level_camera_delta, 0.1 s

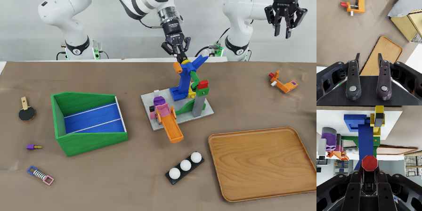R 116 753 777, 29 50 -82, 94 0 34, 20. L 448 555 709, 22 93 -30, 57 -38 -73, 38. Camera 896, 2 82 58, 100 -2 0

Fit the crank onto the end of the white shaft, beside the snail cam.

R511500475500501500480 L500500500500500500501
